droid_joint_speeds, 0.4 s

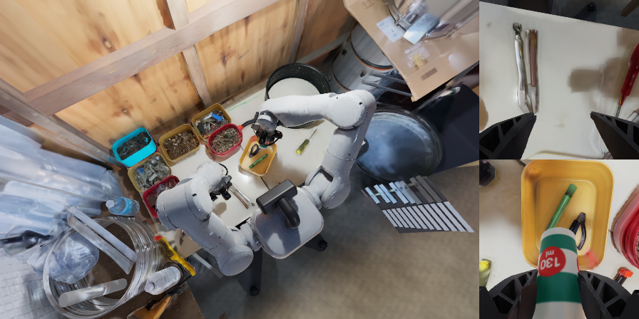R joints -121 63 107 -118 47 1 46, 345 -201 185, -1 -2 -100, 83 56 -2, 35. L joints 119 84 -108 -131 -26 -21 -22, 235 121 134, -13 -2 -99, -18 98 0, 56. Camera 27 151 1258, 26 -16 -95, -53 -85 0

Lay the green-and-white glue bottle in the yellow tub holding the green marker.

[-0.25, -0.15, 0.02, 0.20, 0.47, -0.02, 0.17, 1.00, 0.00, 0.00, 0.00, 0.00, 0.00, 0.00, 0.00, 0.29]
